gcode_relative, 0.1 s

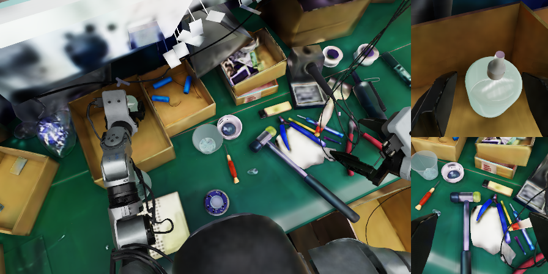R 174 -278 207, 75 31 -59, 39 -92 0, 82. L 483 105 43, 85 -23 -47, -26 -96 1, 60. Camera 107 27 651, 34 -12 -93, -34 -94 0

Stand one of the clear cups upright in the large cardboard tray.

T2 G91 G1 X-4.3 Y-8.4 Z15.1 A-0.6 B-0.1 C-1.9 S60.1
